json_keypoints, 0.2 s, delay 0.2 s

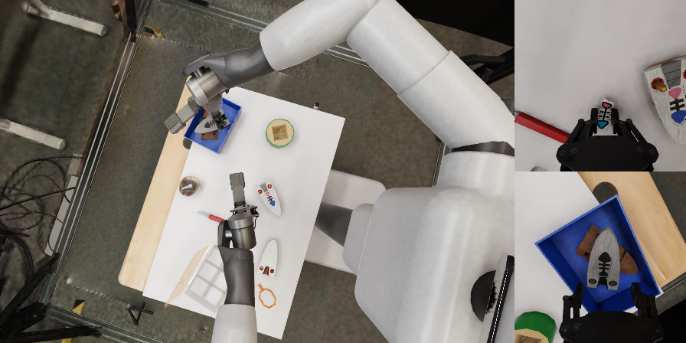R 527 -246 111, 12 3 -99, 76 -64 8, 67. L 357 23 35, 7 -12 -99, -92 -39 -2, 20. Camera 325 -62 927, 2 -6 -100, -97 -25 -1
{"right": {"points": [512.5, -249.5, 230.3, 494.3, -218.1, 107.9, 560.6, -274.3, 114.7]}, "left": {"points": [348.1, 37.6, 153.8, 338.5, 15.2, 34.6, 374.9, 30.6, 35.4]}}

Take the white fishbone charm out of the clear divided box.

{"right": {"points": [512.5, -249.5, 230.3, 494.2, -218.1, 107.8, 560.7, -274.4, 114.7]}, "left": {"points": [347.8, 38.5, 153.0, 332.4, 13.7, 33.8, 380.5, 34.1, 34.7]}}
